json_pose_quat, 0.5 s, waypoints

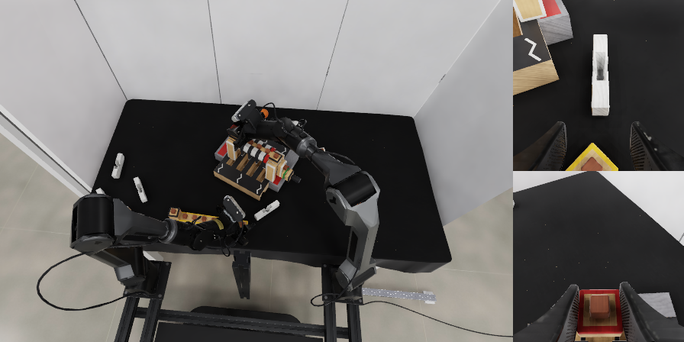R 424 52 182, 44 73 -52, 86 -52 0, 30. L 161 1 53, 46 -61 -64, -80 -61 0, 47. Camera -158 -24 922, 50 0 -87, 3 -100 2
{"right": {"position": [0.424, 0.052, 0.182], "rotation": [0.239, -0.760, -0.429, -0.425], "gripper": 0.030}, "left": {"position": [0.161, 0.001, 0.053], "rotation": [0.187, 0.812, -0.402, 0.379], "gripper": 0.047}}

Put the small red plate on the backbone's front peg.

{"right": {"position": [0.424, 0.053, 0.175], "rotation": [0.238, -0.761, -0.433, -0.420], "gripper": 0.000}, "left": {"rotation": [0.187, 0.812, -0.403, 0.378], "gripper": 0.046}}
